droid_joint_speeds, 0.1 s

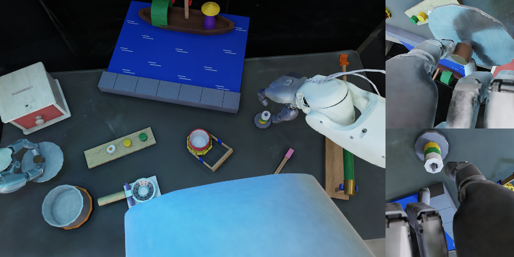R joints 66 -57 12 96 -115 25 -8, 477 -212 87, 0 0 -100, -98 -19 0, 34, tips -44 -74 199, -40 -115 198, -20 -77 98, -1 -80 91, 17 -86 81. L joints -23 -52 117 103 -110 26 5, 387 412 126, 22 -45 -86, 90 43 0, 22, tips -44 83 195, -43 112 194, -20 75 101, 0 78 94, 18 84 83. Camera 173 44 791, 36 -4 -93, -11 -99 0

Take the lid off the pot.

[0.00, 0.00, 0.00, 0.00, 0.00, 0.00, 0.00, 0.62, 0.000, 0.000, 0.000, 0.000, 0.000, 0.000, 0.000, 0.000, 0.000, 0.000, 0.000, 0.000, 0.000, 0.000, 0.000, 0.06, -0.02, -0.30, -0.32, -0.03, -0.37, 0.02, 1.00, 0.000, 0.000, 0.000, 0.000, 0.000, 0.000, 0.000, 0.000, 0.000, 0.000, 0.000, 0.000, 0.000, 0.000, 0.000]
